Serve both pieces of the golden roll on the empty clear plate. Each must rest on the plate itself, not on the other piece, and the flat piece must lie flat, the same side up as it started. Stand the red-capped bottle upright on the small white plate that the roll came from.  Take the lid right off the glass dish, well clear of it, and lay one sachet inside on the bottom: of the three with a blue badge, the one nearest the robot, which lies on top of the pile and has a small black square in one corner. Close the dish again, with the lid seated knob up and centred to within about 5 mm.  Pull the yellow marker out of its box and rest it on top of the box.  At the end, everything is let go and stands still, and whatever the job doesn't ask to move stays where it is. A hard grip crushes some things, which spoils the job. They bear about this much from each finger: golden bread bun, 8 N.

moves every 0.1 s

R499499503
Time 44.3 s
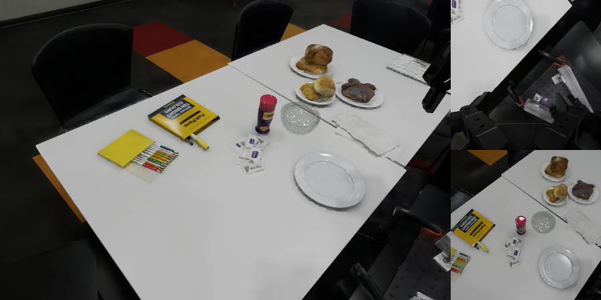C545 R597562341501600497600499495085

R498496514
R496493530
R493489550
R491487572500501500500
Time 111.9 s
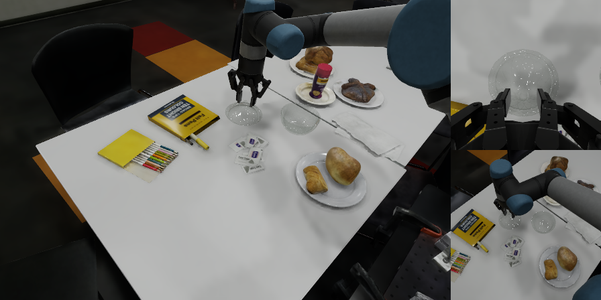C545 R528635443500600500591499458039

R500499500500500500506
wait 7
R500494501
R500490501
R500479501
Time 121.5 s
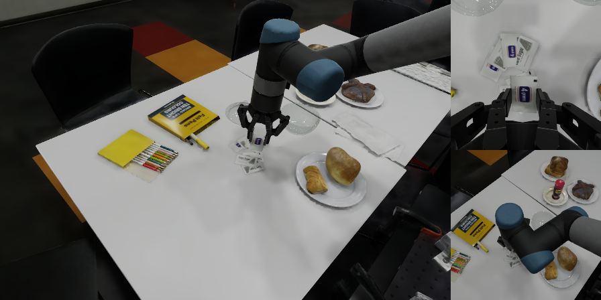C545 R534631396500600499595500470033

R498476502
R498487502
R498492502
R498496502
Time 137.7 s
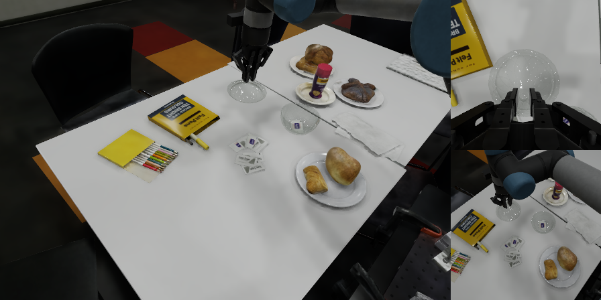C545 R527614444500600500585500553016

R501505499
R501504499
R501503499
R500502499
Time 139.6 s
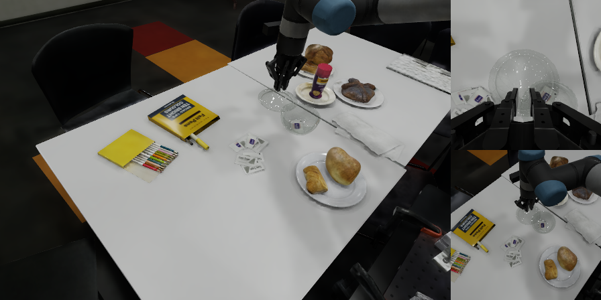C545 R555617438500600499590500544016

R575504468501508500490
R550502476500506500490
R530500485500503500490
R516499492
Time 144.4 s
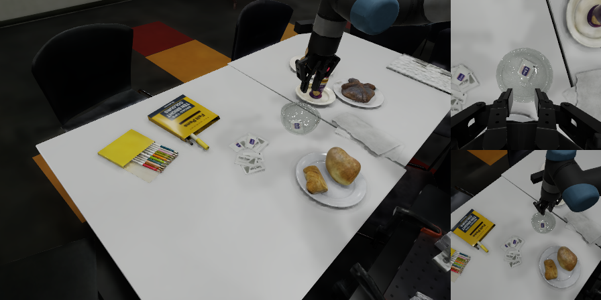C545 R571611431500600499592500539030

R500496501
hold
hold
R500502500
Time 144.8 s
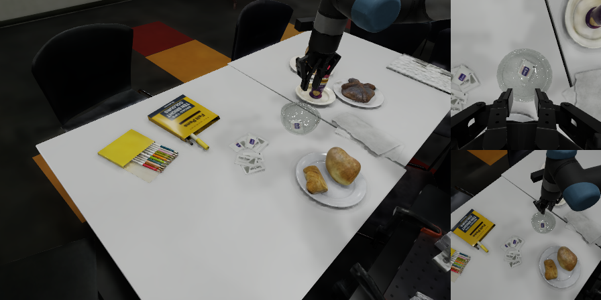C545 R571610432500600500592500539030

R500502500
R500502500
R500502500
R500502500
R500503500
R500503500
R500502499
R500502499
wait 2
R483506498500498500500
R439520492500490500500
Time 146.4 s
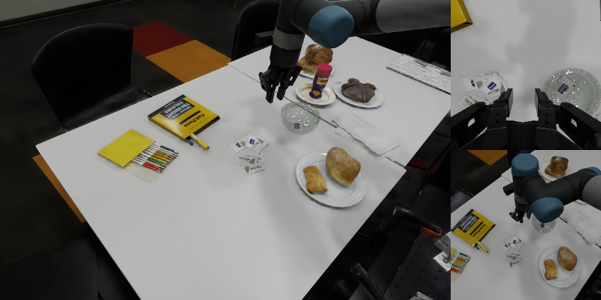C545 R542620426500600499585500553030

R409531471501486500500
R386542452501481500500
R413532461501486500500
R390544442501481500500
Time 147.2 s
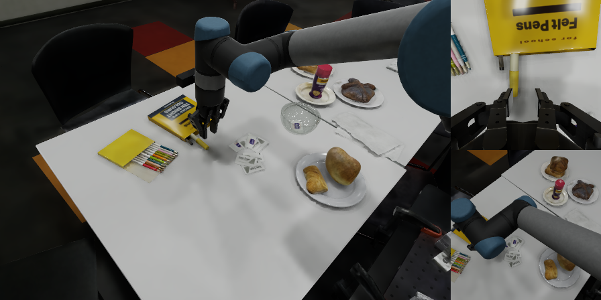C545 R498638405501600499569500573030

R481506489500497501500
R490502495
R495500498
R497499500
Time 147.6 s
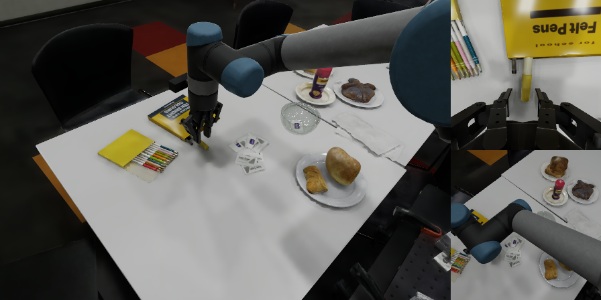C545 R495639403500600499567500574030

R498498501
R499498501
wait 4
R500505503500503499500
R500510506500506499500
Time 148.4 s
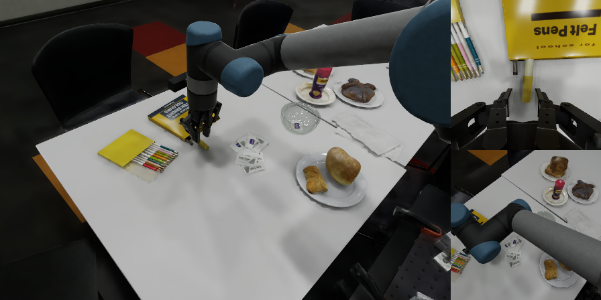C545 R494639403500600499568501574030

R500513507500507499500
R500515506500506500500
R501516505500504500500
R501515503
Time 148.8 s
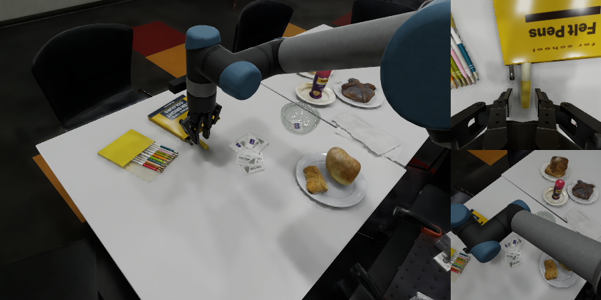C545 R494642405500600499571500570030

R501514502
R501512501
R501511501
R501508501
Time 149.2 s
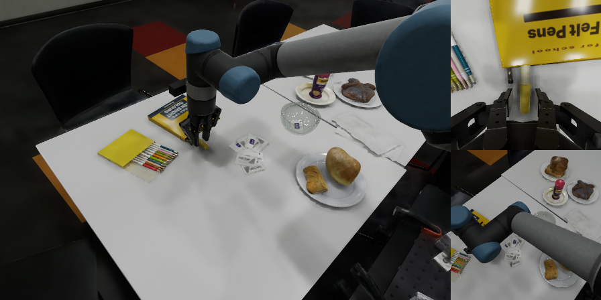C545 R494645405500600500571500570030

R502506500
R502505500
R502503500
R502503500500500500475
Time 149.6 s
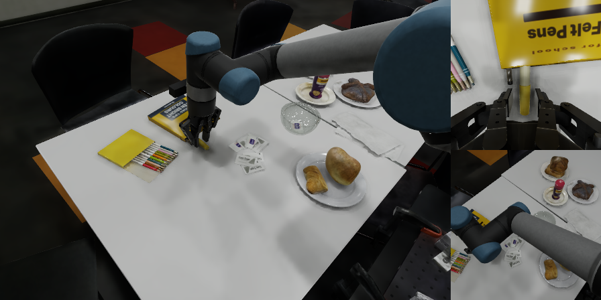C545 R494645405500600500571500570030

R502503500500500499475
R501502500500500499475
R501502500
R501501500500500500486
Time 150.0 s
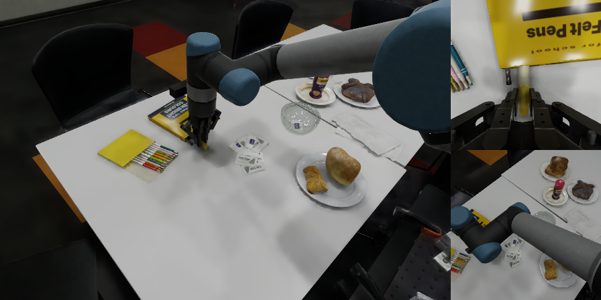C545 R494646405500600500572500570015

R500501499500500500490
R500501499500500500490
R500500499500500500490
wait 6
R503500496
R506500493
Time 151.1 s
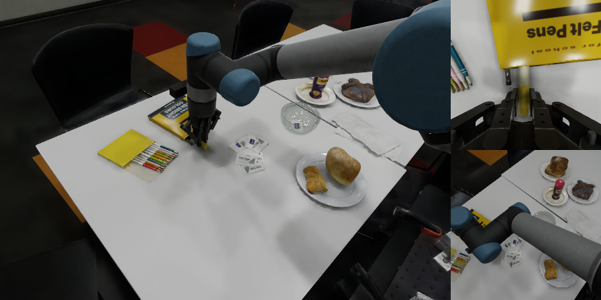C545 R494646405500600500572500570015

R510500489
R514501485
R516501483
R516500483
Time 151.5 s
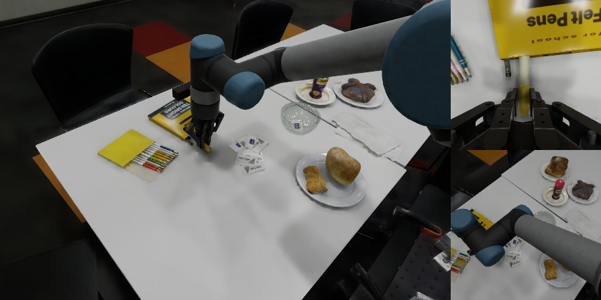C545 R497646403500600500572500570015

R517500482
R517500481
R518500481
R517500482
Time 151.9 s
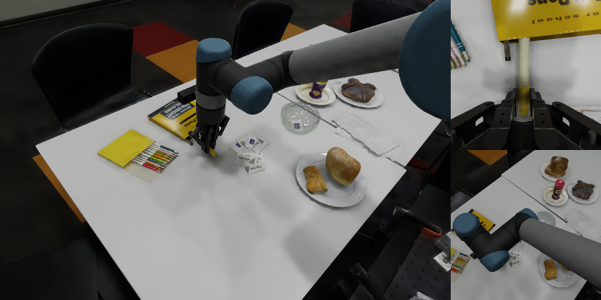C545 R501646399500600500572500570015

R517500482
R517500482
R518500481
R514500485
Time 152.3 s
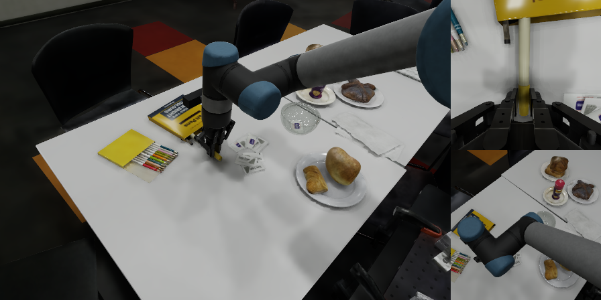C545 R504646395500600500572500570015

R514500485
R513500485
R510500488
R509500490
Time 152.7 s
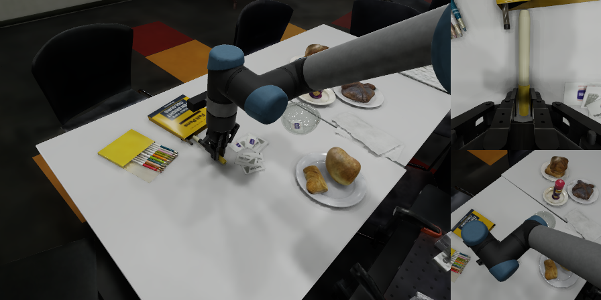C545 R507646392500600500572500570015

R508500491
R506500493
R505500494
R504496495
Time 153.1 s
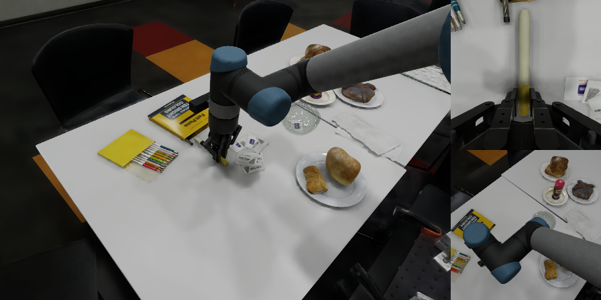C545 R508646391500600500572500570015

R503492496
R502477497
R501462498
R500464499
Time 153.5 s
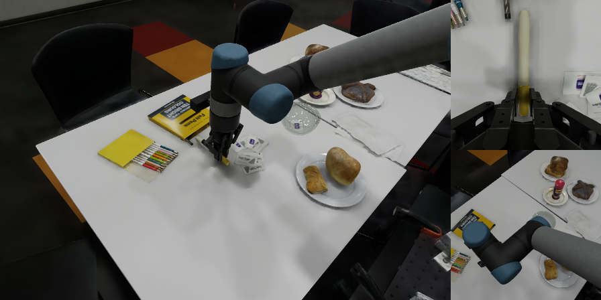C545 R509643390500600499572500570015

R500470500
R499479501
R499486501
R498490502
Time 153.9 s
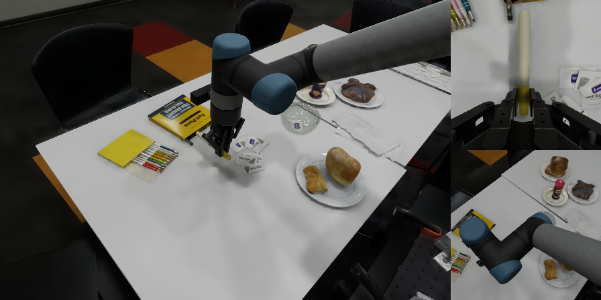C545 R510638389501600499572500570015

R498492502
R498493502
R498495502
R499497501
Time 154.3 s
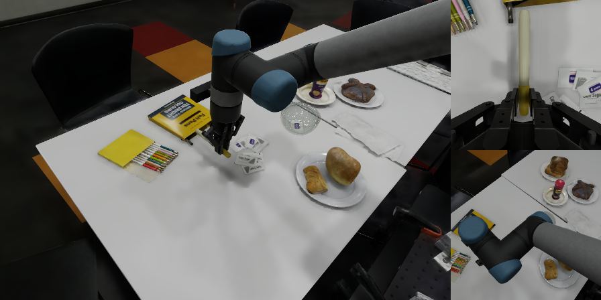C545 R509637390500600500572500570015

hold
hold
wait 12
R498501502
R491501511
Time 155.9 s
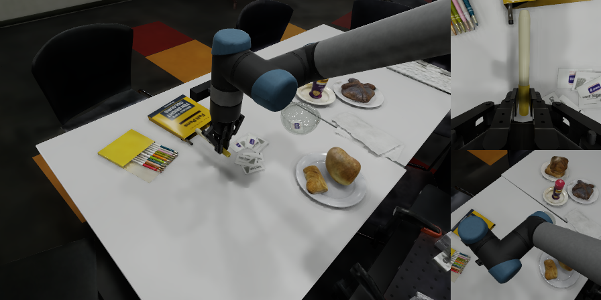C545 R509636390500600500572500570015

R482500523
R471499538
R462499550
R455499560
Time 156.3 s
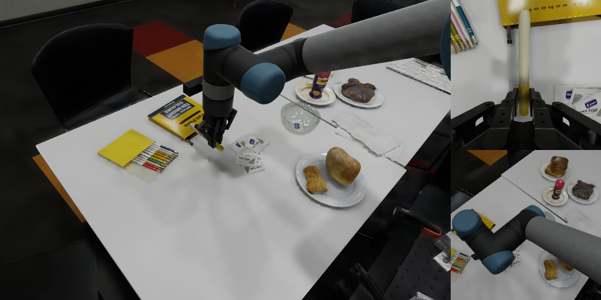C545 R503637397500600500572500570015

R452500565
R452501565
R455501563
R460502557
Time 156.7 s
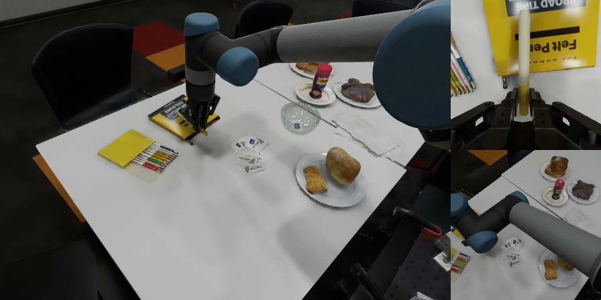C545 R492637412500600500572500570015

R466502549
R474502539
R481501528
R489500518
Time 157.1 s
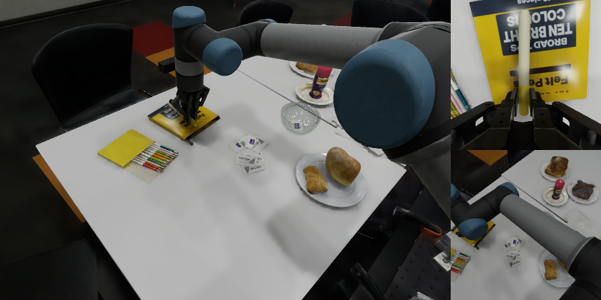C545 R485638422500600500572500570015

R494500511
R497499506
R499499504
R499499502
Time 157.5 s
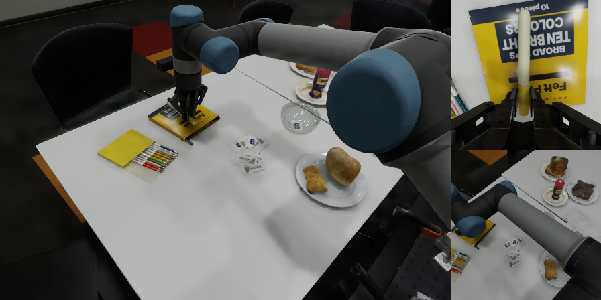C545 R484638424500600500572500570015

R500498502
R500498502
hold
hold
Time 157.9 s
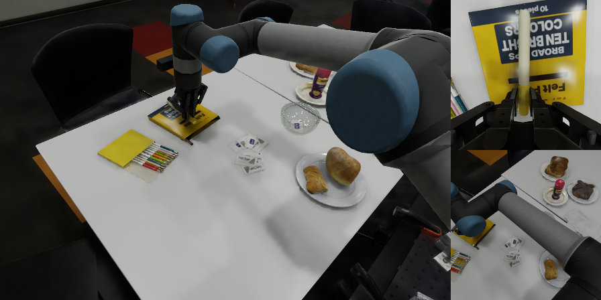C545 R484638424500600500572500570015

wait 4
R500504499
R500508499
R500510499
R500512499
R500511499
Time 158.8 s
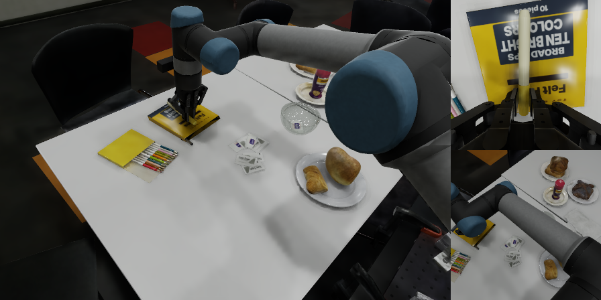C545 R484639425500600500572500570015

R500511499
R500508499
R500506499
R500504499
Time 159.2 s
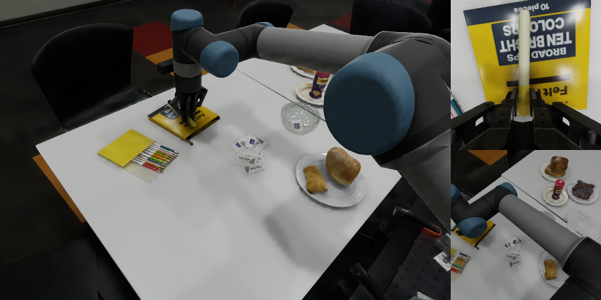C545 R484641425500600500572500570015

R500503499
R500502499500500500515
R500502499500500500515
R500501499500500500515
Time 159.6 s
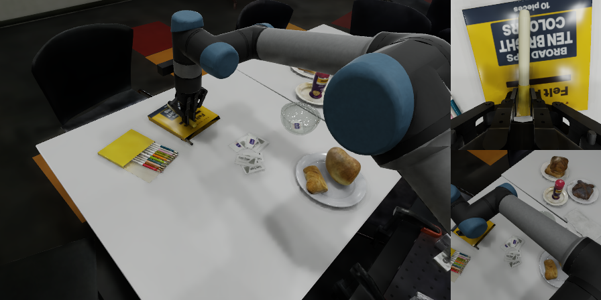C545 R484642425500600500572500570018

R500500499500500500515
R500500499500500500509
hold
hold
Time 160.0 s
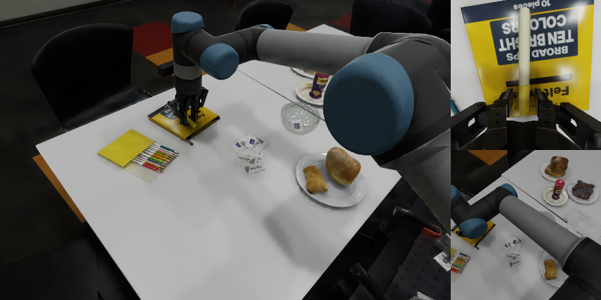C545 R484642424500600500572500570030

R499498500
R499497500
R499497500
R499497500
R499498500
R500494501
R500490501
R500475501
R500461501
R500449501
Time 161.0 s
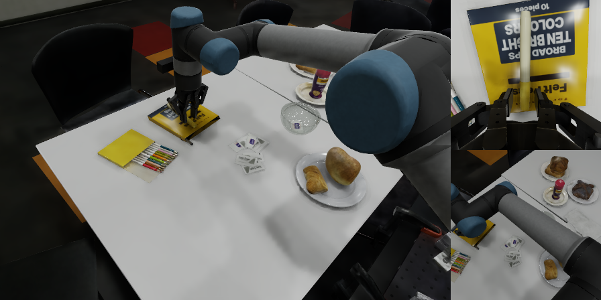C545 R484638424500600500572500570030

R500441501
R500437501500500500540
R500435501500500500540
R500449501500500500540
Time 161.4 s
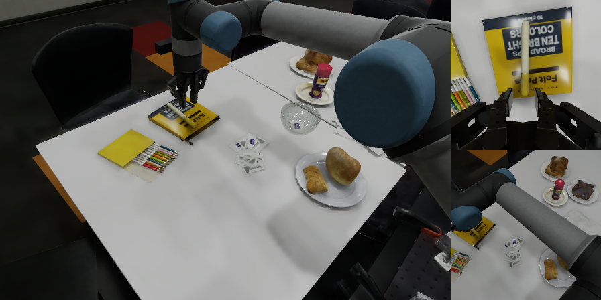C545 R484624424500600500572500570036

R500464501500500500540
R500479501500500500540
R500489501500500500530
R500494501500500500516
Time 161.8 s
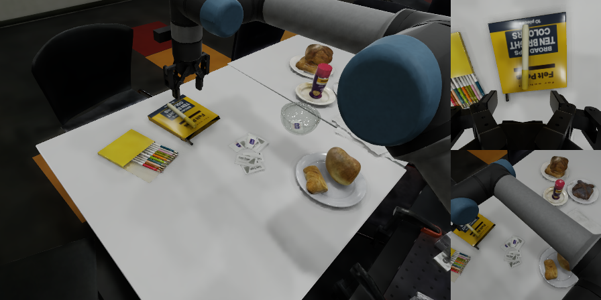C545 R484618424500600499572500570075

R500496501500500500515
R500497501500500500506
hold
hold
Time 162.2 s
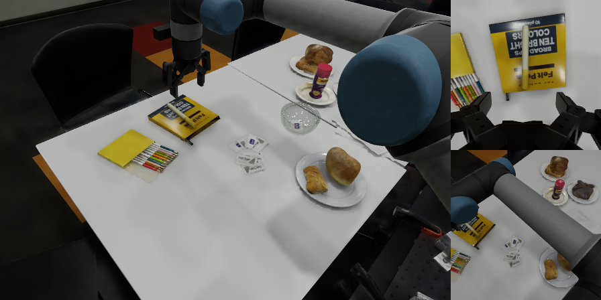C545 R483616424500600500572500570085

hold
R501502500
R501503500
R501503500
R501502500
hold
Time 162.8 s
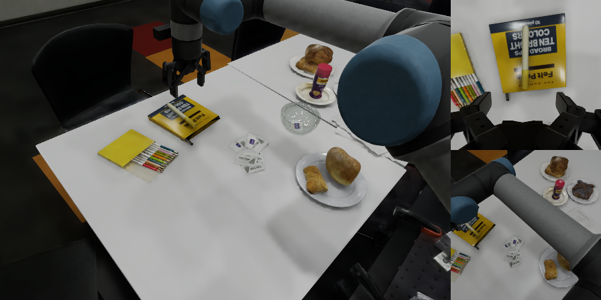C545 R483617424500600500572500570085

hold
hold
hold
hold
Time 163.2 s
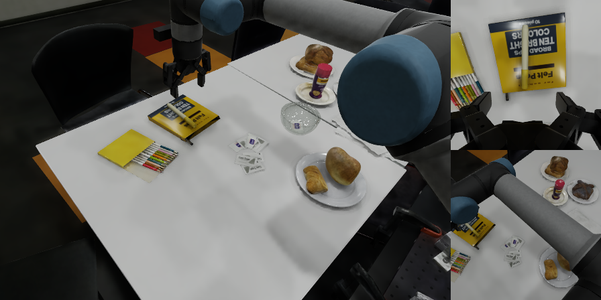C545 R484617424500600499572500570085

hold
hold
hold
hold
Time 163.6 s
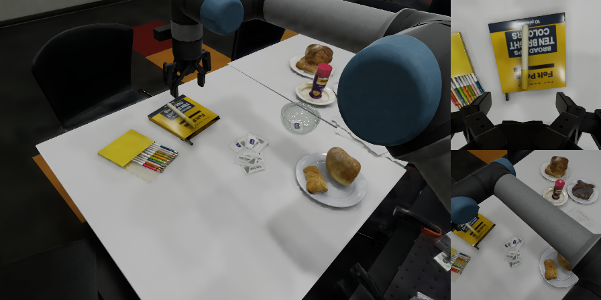C545 R484617424500600499572500570085

hold
hold
hold
hold
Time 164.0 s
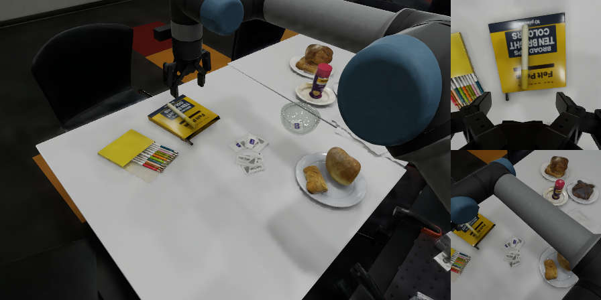C545 R484617424500600499572500570085

done
